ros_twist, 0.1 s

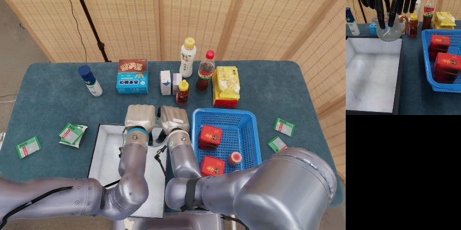R 436 -15 213, 6 65 -75, 99 -12 -2, 71, tips -23 80 127, -36 138 136, -34 80 85, -48 80 71, -62 79 58. L 439 8 213, -3 -18 -98, 99 -15 -1, 95, tips -5 68 139, 7 151 141, 19 78 94, 34 77 79, 51 79 68. Camera 199 -22 831, 41 -7 -91, -12 -99 2

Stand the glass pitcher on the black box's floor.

right_twist: {linear: {x: -0.001, y: -0.003, z: -0.004}, angular: {x: 0.00, y: 0.00, z: 0.00}}
right_gripper: {position: 0.026}
right_thumb: {thumb_x: 0.000, thumb_y: 0.000, thumb_z: 0.000}
right_index: {index_x: 0.000, index_y: 0.000, index_z: 0.000}
right_middle: {middle_x: 0.000, middle_y: 0.000, middle_z: 0.000}
right_ring: {ring_x: 0.000, ring_y: 0.000, ring_z: 0.000}
right_little: {little_x: 0.000, little_y: 0.000, little_z: 0.000}
left_twist: {linear: {x: 0.000, y: 0.000, z: 0.000}, angular: {x: 0.00, y: 0.00, z: 0.00}}
left_gripper: {position: 0.092}
left_thumb: {thumb_x: 0.000, thumb_y: 0.000, thumb_z: 0.000}
left_index: {index_x: 0.000, index_y: 0.000, index_z: 0.000}
left_middle: {middle_x: 0.000, middle_y: 0.000, middle_z: 0.000}
left_ring: {ring_x: 0.000, ring_y: 0.000, ring_z: 0.000}
left_little: {little_x: 0.000, little_y: 0.000, little_z: 0.000}
